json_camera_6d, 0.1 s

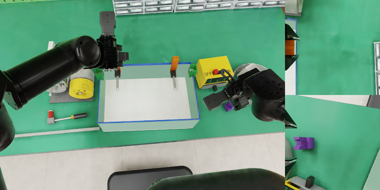R 369 26 837, 23 31 92, -37 -85 38, 54. L -106 -141 806, -2 -10 100, 100 -4 2, 26. Camera 862, 0 -42 -91
{"right": {"position": [0.369, 0.026, 0.837], "rotation": [-0.899, 0.431, 0.074, -0.375, -0.847, 0.378], "gripper": 0.054}, "left": {"position": [-0.106, -0.141, 0.806], "rotation": [-0.037, -0.995, -0.096, 0.999, -0.039, 0.015], "gripper": 0.026}}

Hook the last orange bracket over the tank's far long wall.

{"right": {"position": [0.371, 0.024, 0.838], "rotation": [-0.894, 0.440, 0.084, -0.378, -0.842, 0.384], "gripper": 0.054}, "left": {"position": [-0.106, -0.141, 0.806], "rotation": [-0.038, -0.995, -0.097, 0.999, -0.040, 0.016], "gripper": 0.000}}
